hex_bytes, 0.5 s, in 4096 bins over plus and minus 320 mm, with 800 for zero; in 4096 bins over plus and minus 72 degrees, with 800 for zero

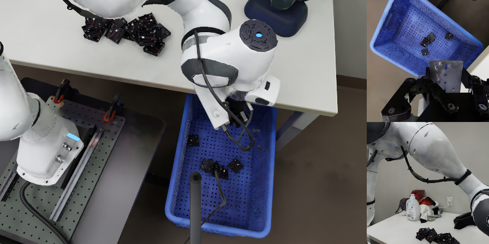R 132 715 325, 0 100 1, -39 -1 92, 58. Camera 831, 0 92 39, 100 0 0

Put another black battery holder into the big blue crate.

800800800800800800CB3
